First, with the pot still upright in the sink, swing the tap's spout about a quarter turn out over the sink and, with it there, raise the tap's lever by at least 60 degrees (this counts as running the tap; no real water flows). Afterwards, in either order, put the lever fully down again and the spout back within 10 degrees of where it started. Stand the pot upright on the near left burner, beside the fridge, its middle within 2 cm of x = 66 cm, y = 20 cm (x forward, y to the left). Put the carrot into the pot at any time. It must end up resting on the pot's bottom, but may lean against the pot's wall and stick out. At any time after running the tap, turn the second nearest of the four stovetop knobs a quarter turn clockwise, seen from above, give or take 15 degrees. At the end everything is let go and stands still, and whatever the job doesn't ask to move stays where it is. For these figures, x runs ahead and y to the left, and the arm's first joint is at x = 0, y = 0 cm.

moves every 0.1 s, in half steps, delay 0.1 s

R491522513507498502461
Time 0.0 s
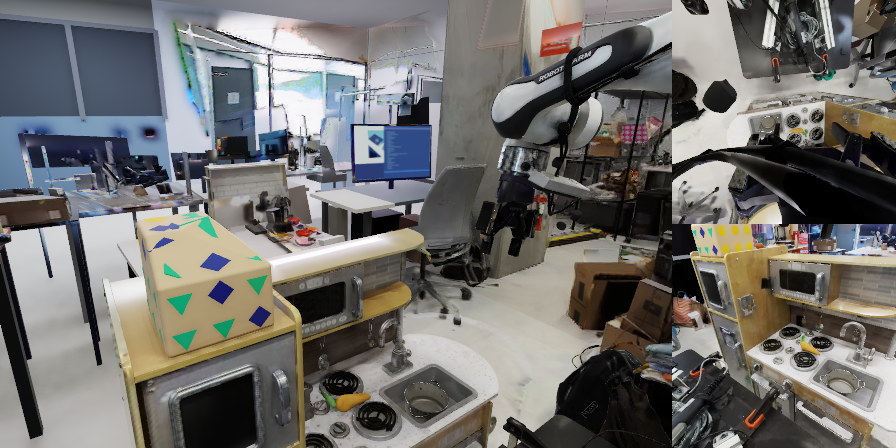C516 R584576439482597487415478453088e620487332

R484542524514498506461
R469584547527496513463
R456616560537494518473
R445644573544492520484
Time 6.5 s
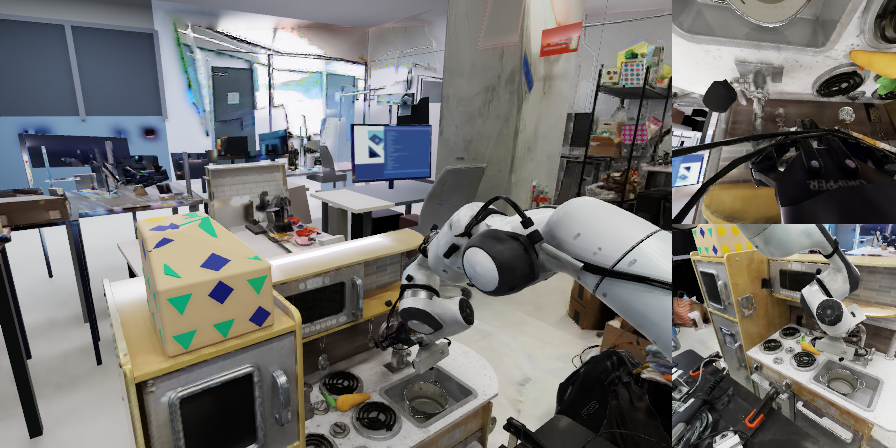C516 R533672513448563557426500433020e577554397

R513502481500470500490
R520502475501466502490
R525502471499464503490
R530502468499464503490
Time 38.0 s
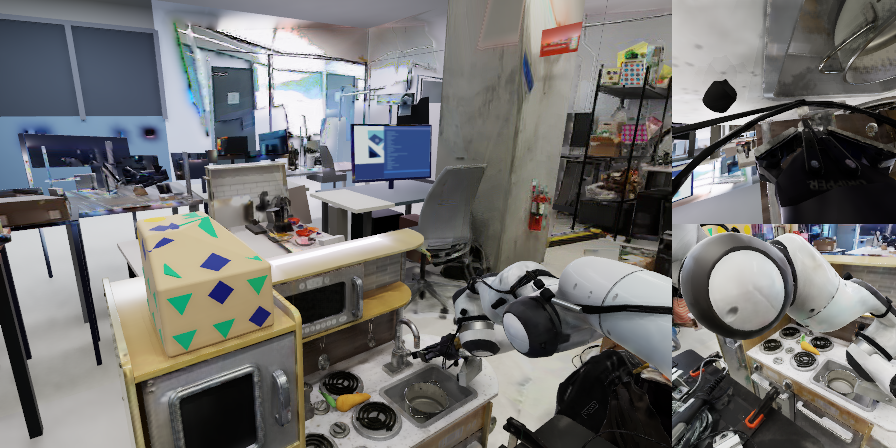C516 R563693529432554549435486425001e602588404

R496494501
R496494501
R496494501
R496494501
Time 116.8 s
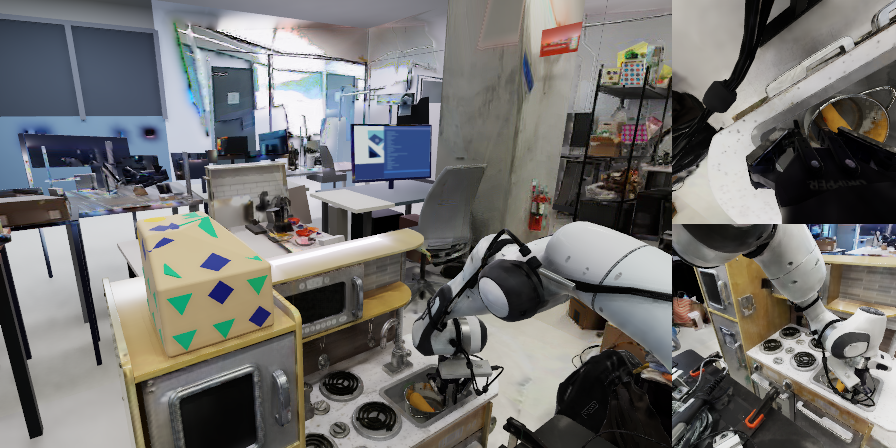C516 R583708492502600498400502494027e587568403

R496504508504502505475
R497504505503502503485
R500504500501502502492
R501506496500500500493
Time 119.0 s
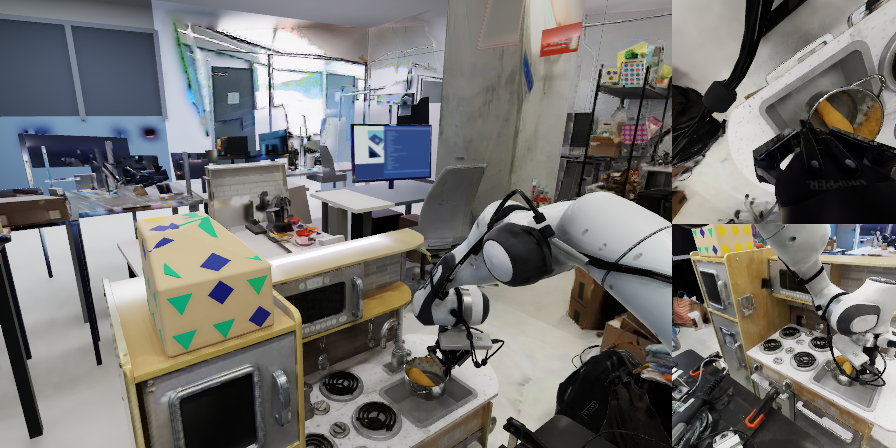C516 R581687497499600503400499496006e587551401

R431430425492480496494
R428452422492478496494
R426462424494476495494
R426466429497476497494
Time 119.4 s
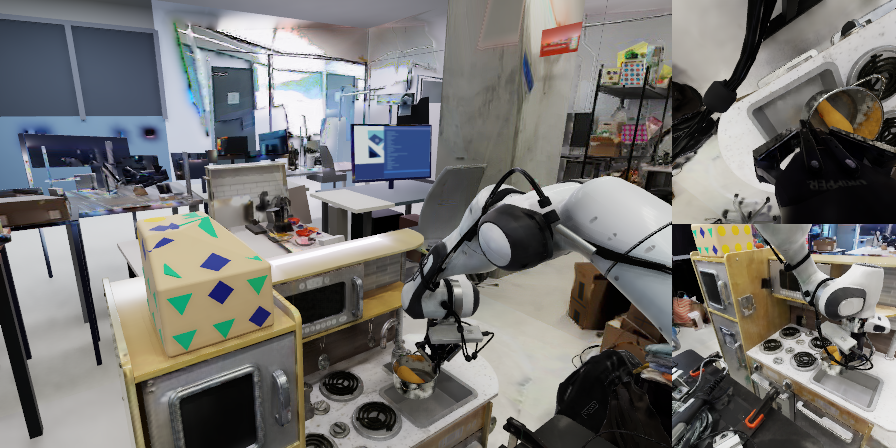C516 R570681490499600501401499488006e582544397

R430464438497478499494
R429460438497478499494
R427458441499476498494
R430458442499476498494
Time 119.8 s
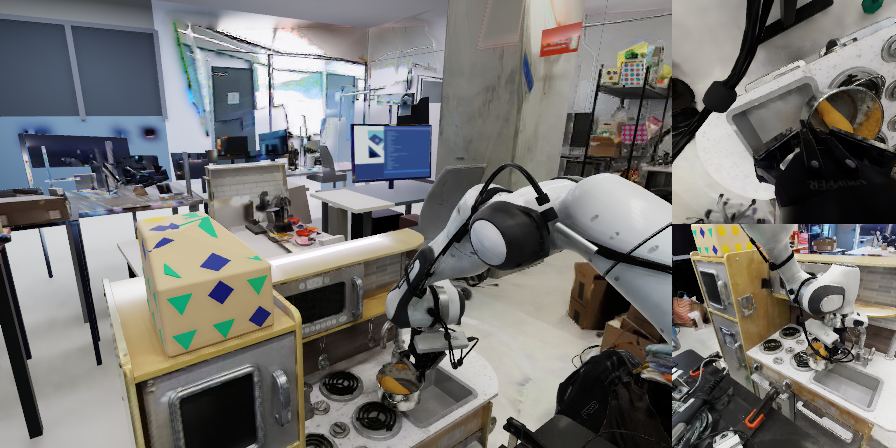C516 R558682482499600500402499479006e577542393

R427458441499476498494
R425460441499476498494
R430460444499476498494
R428460443499476498494
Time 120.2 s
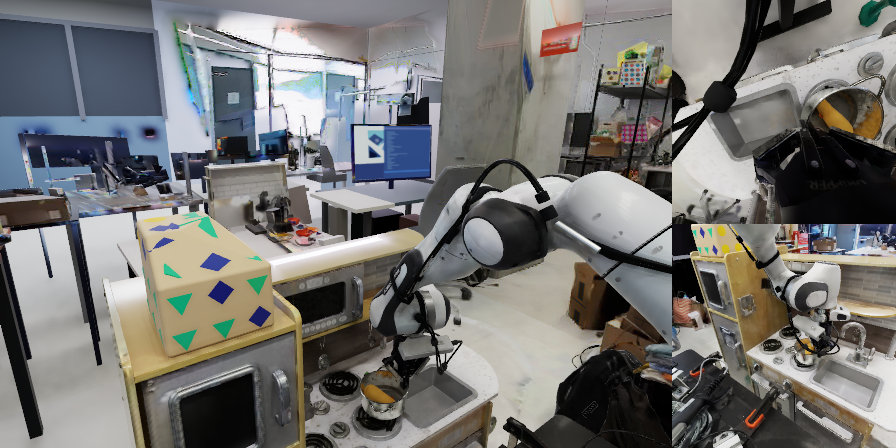C516 R545682476499600500405499469006e573541390

R428460443499476498494
R431460446499478498494
R428462445499478498494
R428462445499478498494
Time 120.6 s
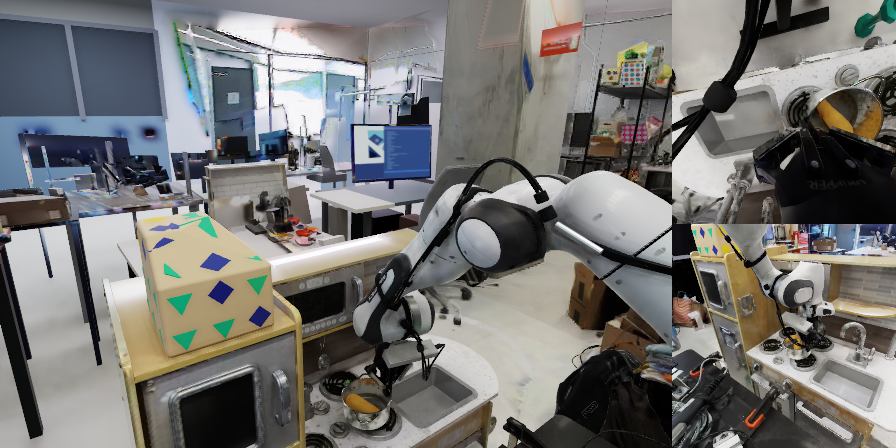C516 R533682469499600500408499460006e568540387

R430462449499478498494
R428462449501478497494
R426462452501478497494
R427462454501478497494
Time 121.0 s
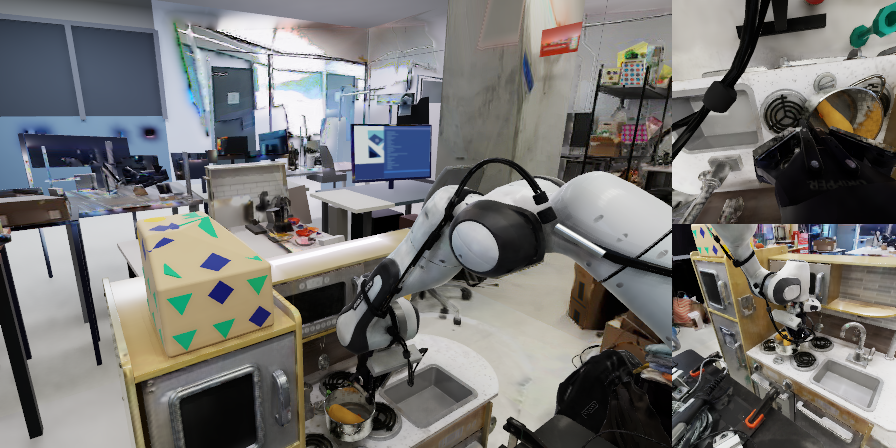C516 R521682461499600499413499451006e564540383

R428462457501480497494
R435462466501482497494
R444464473501484497494
R454466479501488496494
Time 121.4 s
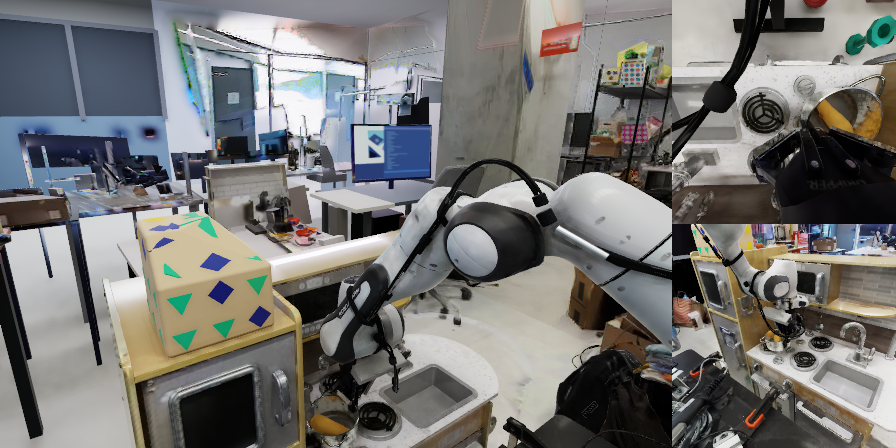C516 R510681454499600500418499443006e561540380

R464470484501490496494
R473472487499492496494
R478474490499494496494
R481476491498494494494
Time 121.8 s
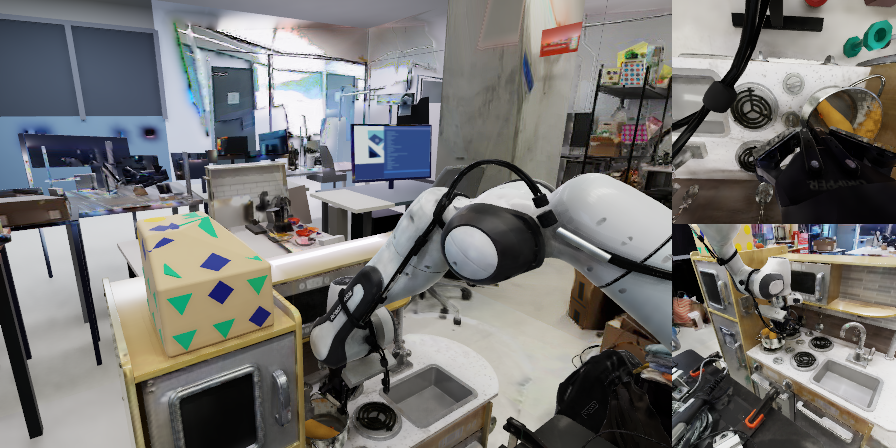C516 R504680451498600500421499439006e559540378

R483476493498494494494
R481478491498494494494
R481478491498494494494
R484478495498496494494
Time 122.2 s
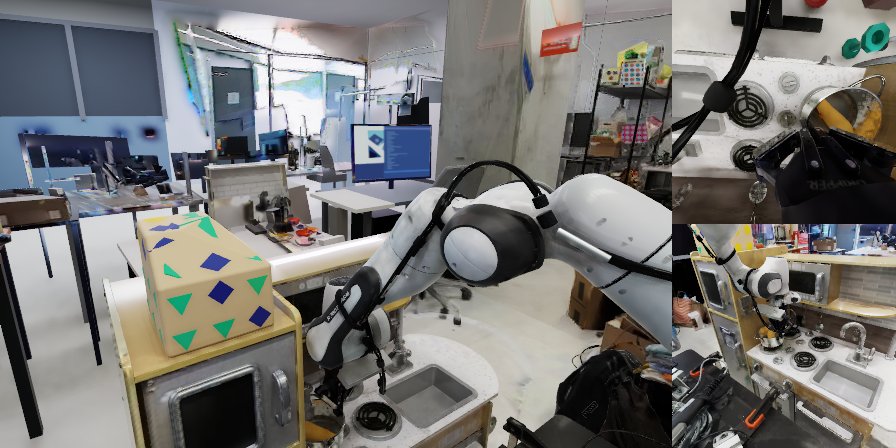C516 R501680450498600500422498437006e558540377

R491478497500496494494
R496478499
R498478501
R499478503
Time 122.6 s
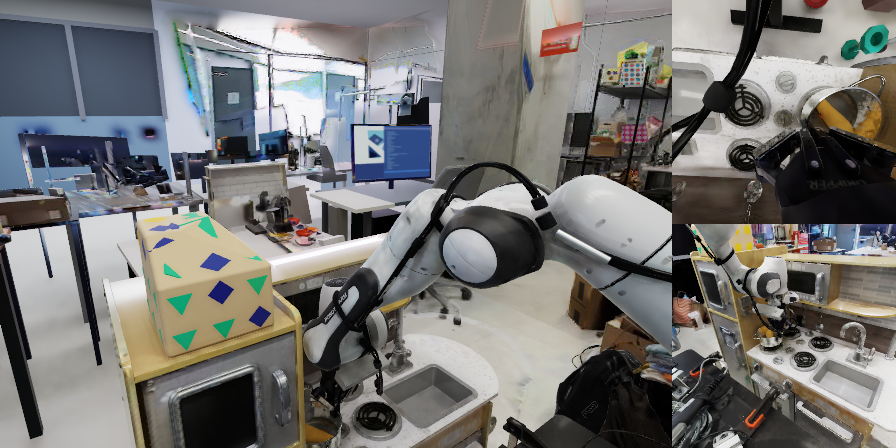C516 R500680449498600500423498436006e558541377

R499476503
R501478502
R503482501
R504486499
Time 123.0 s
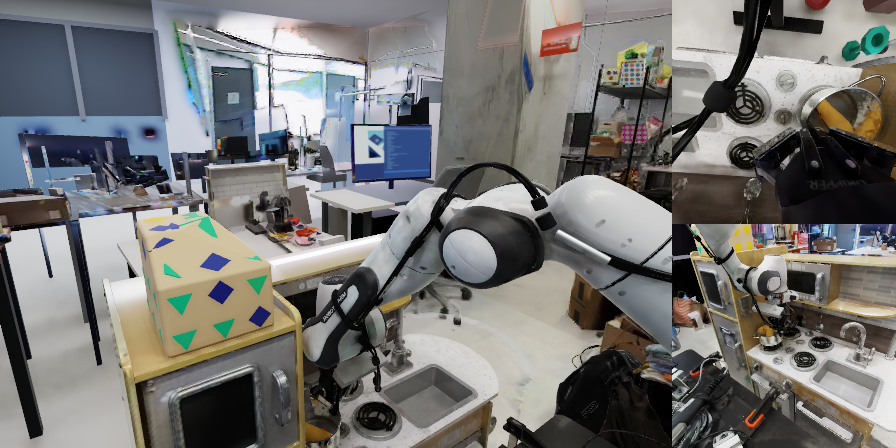C516 R499679449500600500424500435006e558541377

R505490496
R505492496
R503494497
R505498496
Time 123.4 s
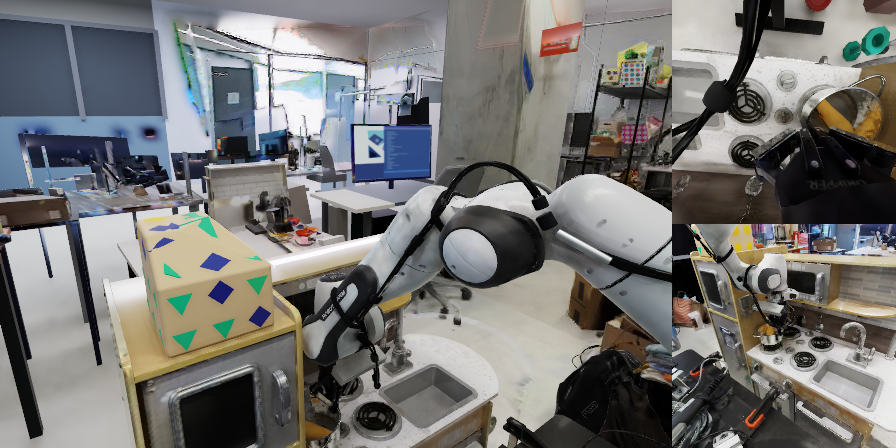C516 R499678450501600500424501436006e558540376

R505500494
R505500494
R505500494
R503500495
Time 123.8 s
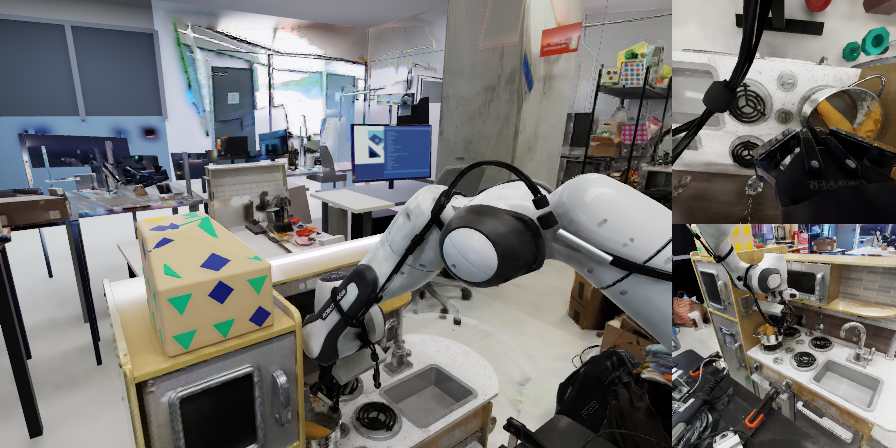C516 R500677449501600500423501436006e558540376

hold
hold
hold
hold
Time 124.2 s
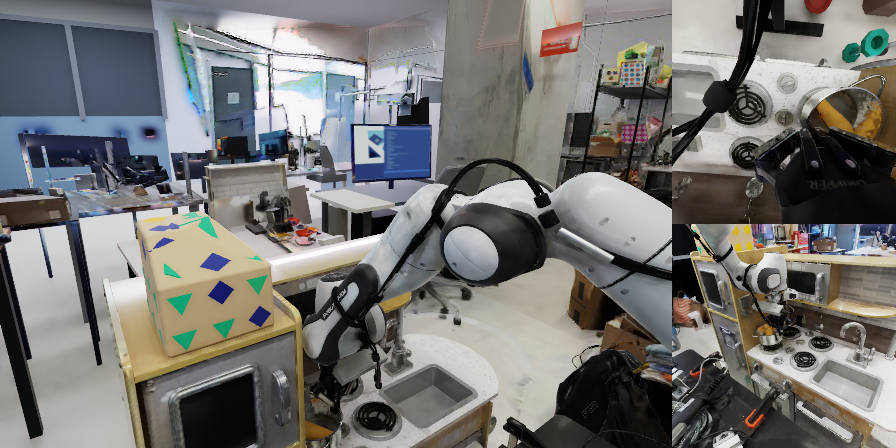C516 R500677449501600500423501436006e558539376

R497500503
R497502503
R497502503
R497502503
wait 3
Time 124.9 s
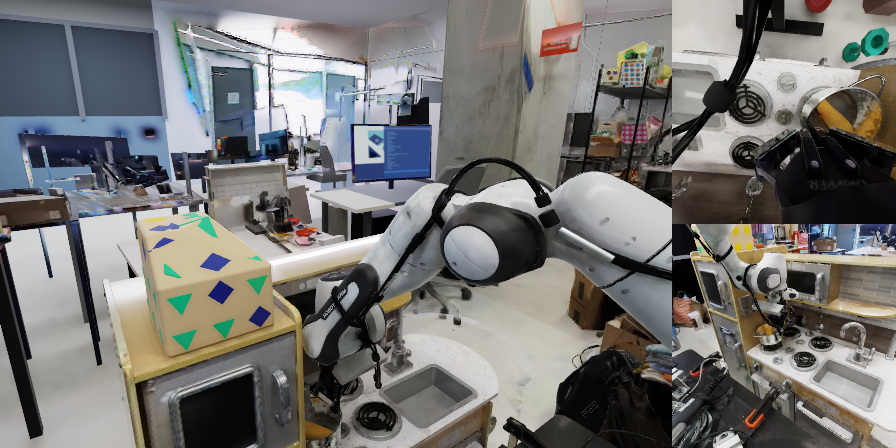C516 R500677449501600500423501436006e558539376

hold
R492518502
R487536506
R483544507
R483552512
R481548514
R482542516
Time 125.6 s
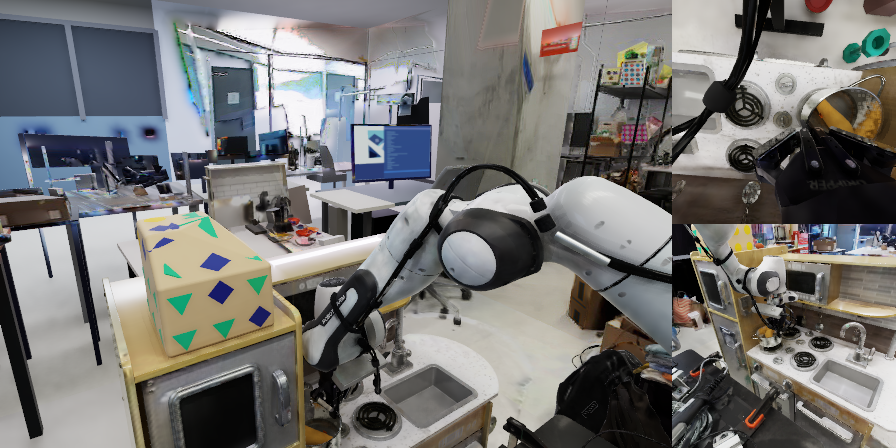C516 R500681448501600500424501435006e557542377

R484538515
R484534517
R486526515
R486520515
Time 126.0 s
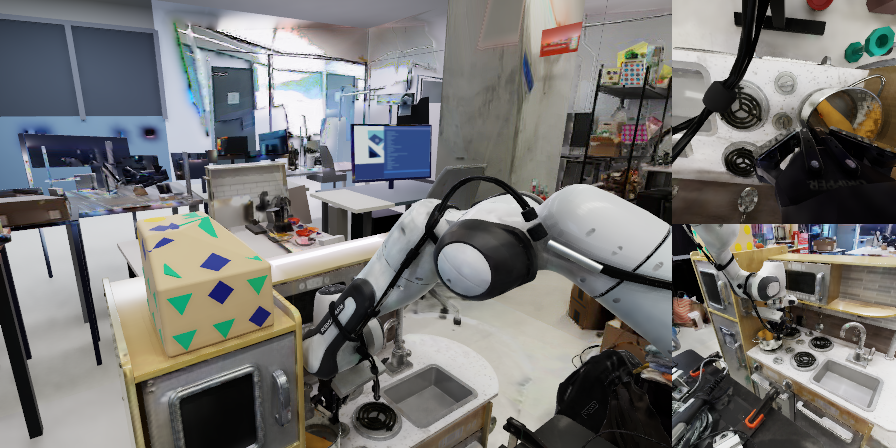C516 R499685448501600500424501435006e556545377

R486516515
R488512514
R488512514499502503521
R489512512499502503521
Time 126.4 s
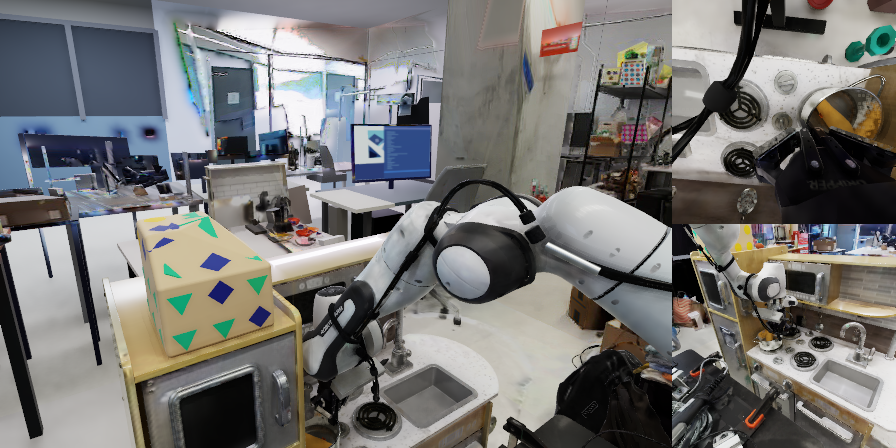C516 R499685448501600500424501435007e556546377

R491512511499502503520
R494512508498502501509
R499510503
R499506498
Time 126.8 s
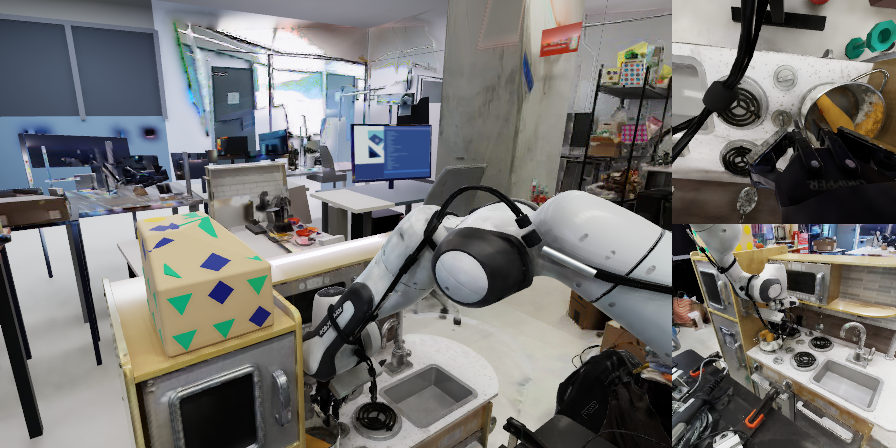C516 R497687450500600501424501436027e556548378

R501500496
R501496496
R501494496
R501496497
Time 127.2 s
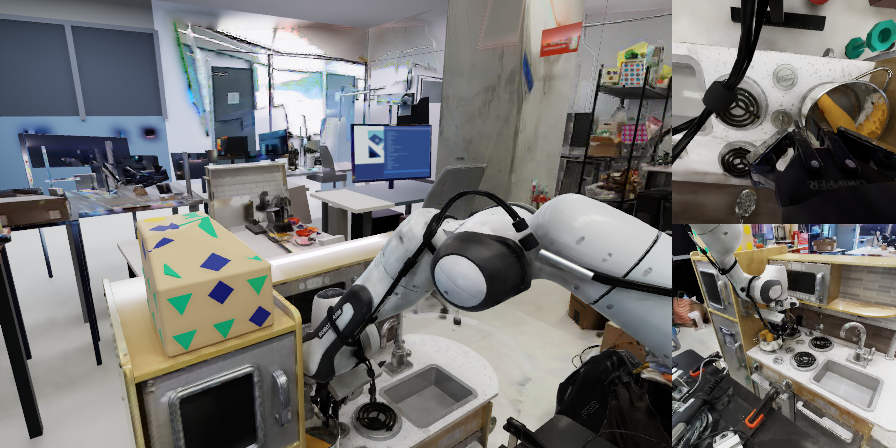C516 R497687450500600500423500436027e556549379

R503496497
R503496497
R503496497
R503476497
R503456497
R509436503499500504500
R517420507498500507500
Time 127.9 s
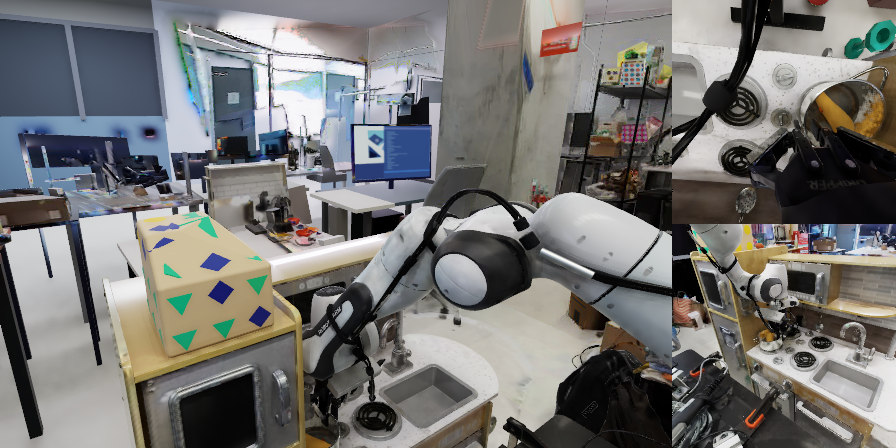C516 R496685451500600500423500436027e557547379

R538434522494498514500
R550454526489496520500
R548476521489494518500
R546492521491494519500
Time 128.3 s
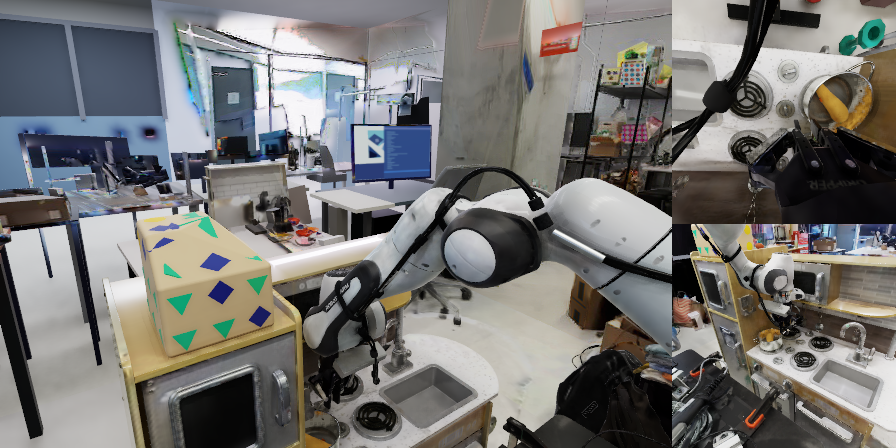C516 R499677456494600498423494437027e561543381

R536500514493494519500
R526502509495494518500
R519500509498494515500
R514500506500494513500
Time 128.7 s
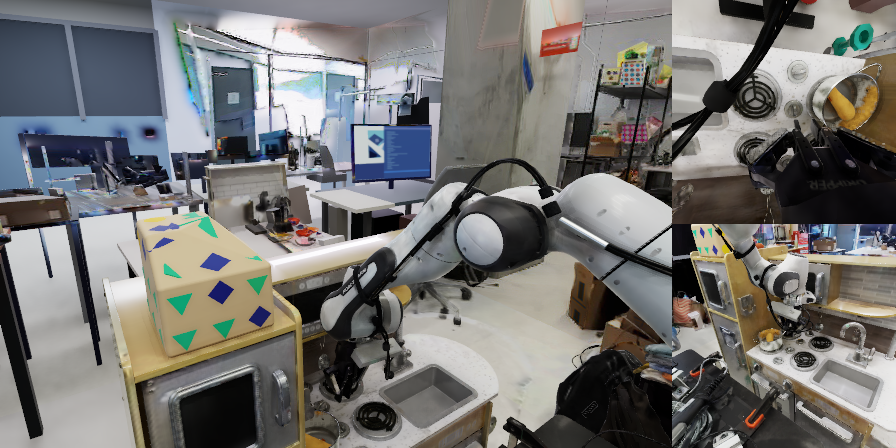C516 R505677460486599493424485437027e568542387

R509504501502494508500
R500500500500500500500
hold
hold
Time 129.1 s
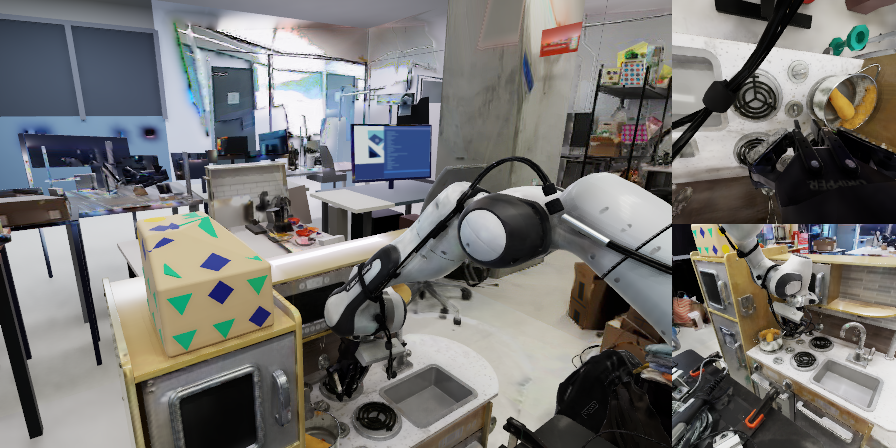C516 R505677460484598492424482437027e570542388

hold
R501516496505496503500
R501530491508492506500
R502544487511488509500
R505558484514486510500
R505564488514488510500
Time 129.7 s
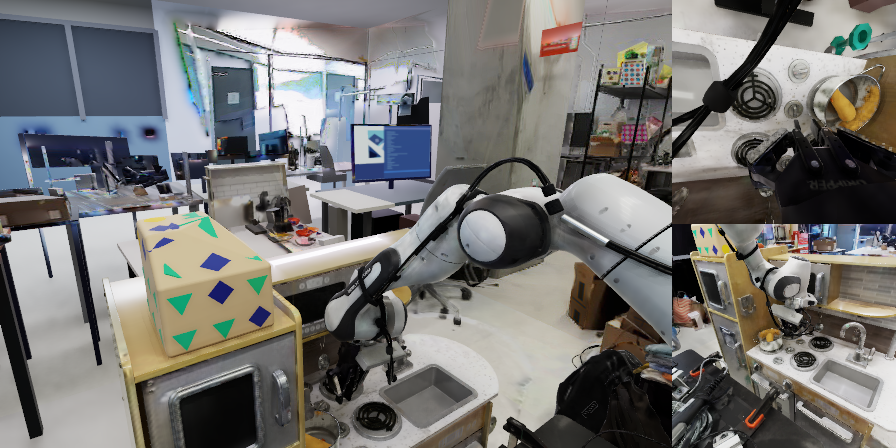C516 R505680459483598493426483435027e570543389

R505564494511490509500
R499560503509492508500
R495556510506494506500
R491542513506496505500
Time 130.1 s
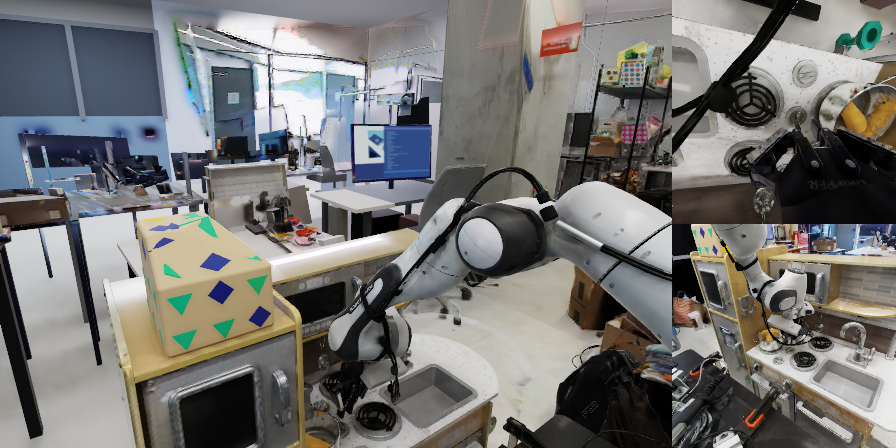C516 R506688458480598496428483432027e570547390

R488538516506496505500
R486536517506496505500
R488528516506496505500
R488528514506496505500
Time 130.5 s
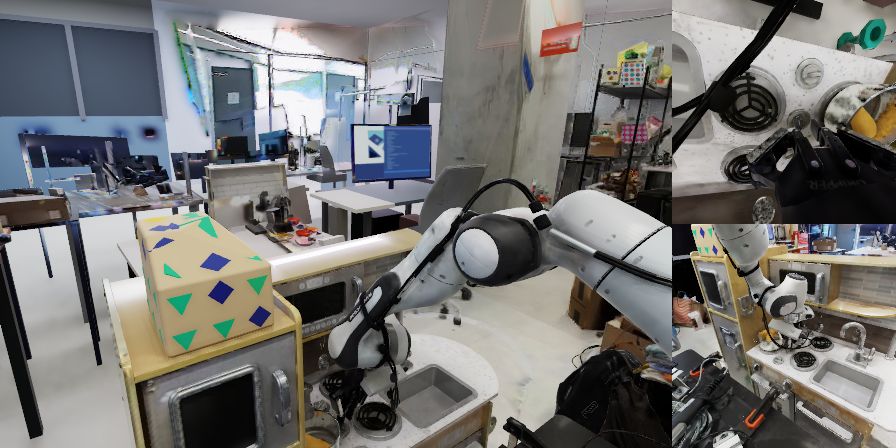C516 R506693458480598496428483432027e569551391

R489526512506496505500
R488528510506496505500
R488528510506494505500
R488530510506494505500
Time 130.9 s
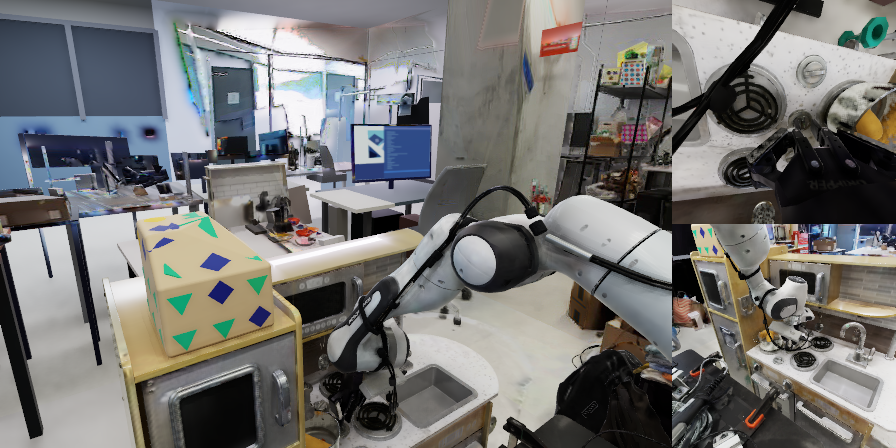C516 R505696458480598496429482432027e569554392

R488530510505496503500
R491524511505496503500
R493518511505496503500
R492514509505496503500
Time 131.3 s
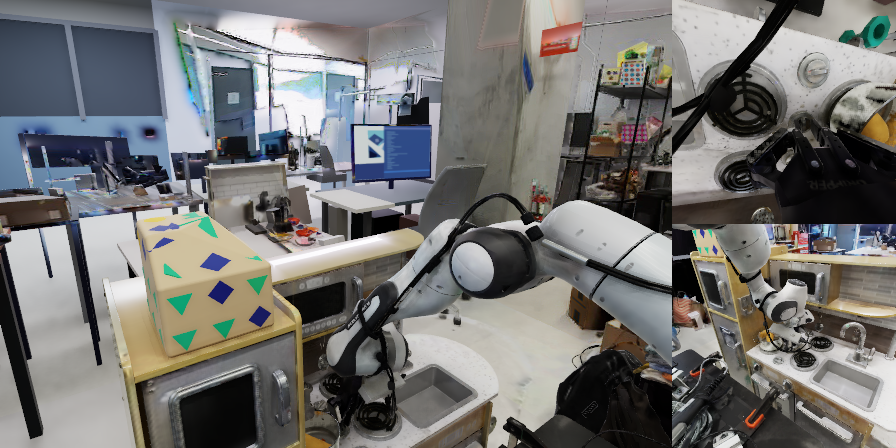C516 R504698459480598496429482432027e569556392

R494510508505496503500
R494510506505496503474
R494510506505496503474
R495510506505496503477
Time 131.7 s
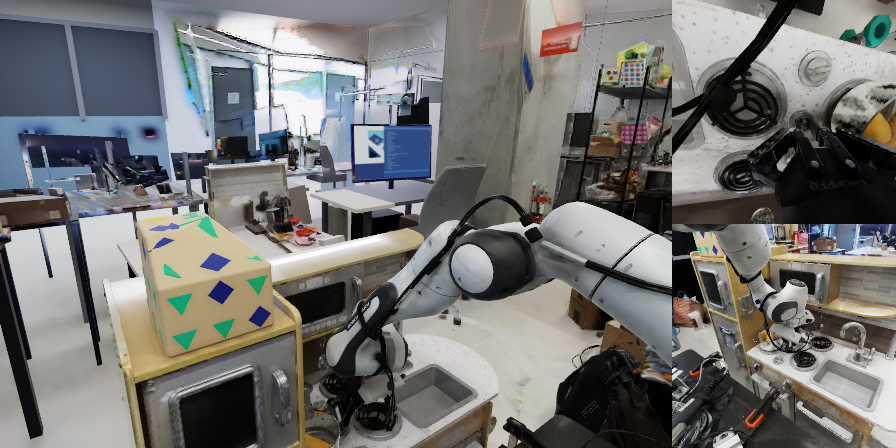C516 R504698459479598496429482432018e569557392

R495508504505498503487
R497508505503498501492
R497508505503500501492
R497508505503500501492
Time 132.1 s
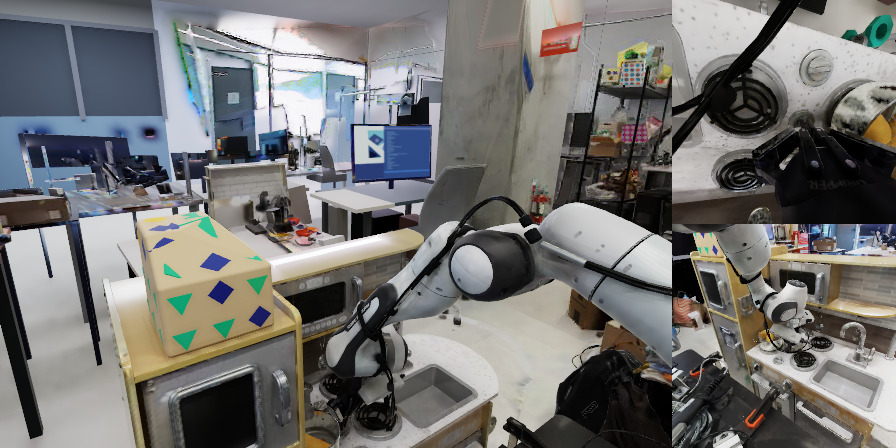C516 R504698459479598496430483431008e569557392

R497508505
R497508505
R497508505
R497508505
R497508505
R497508505
R497508505503510501492
R497508505503518501492
R497508505502534499492
R497508505502546499492
R497508505503556497492
